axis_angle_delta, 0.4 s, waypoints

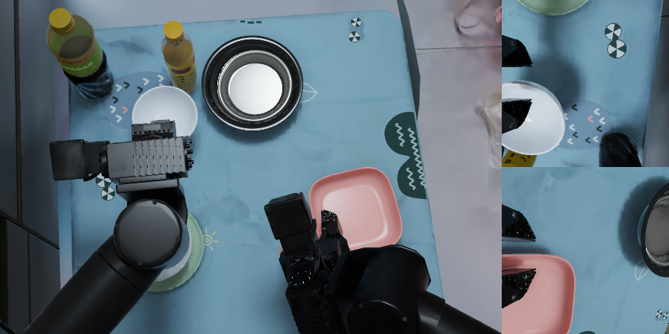R 359 -89 45, 58 -12 -80, 14 -96 25, 2. L 486 123 83, 34 0 -94, 94 0 34, 3. Camera 163 23 1158, 25 -2 -97, -9 -100 0

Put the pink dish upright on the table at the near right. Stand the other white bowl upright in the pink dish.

right position: -0.4 0.2 -1.3; rotation: 0.95 0.16 0.28 0.3; gripper: 0.0
left position: 0.0 0.0 0.0; rotation: -0.62 -0.73 -0.27 0.1; gripper: 0.0
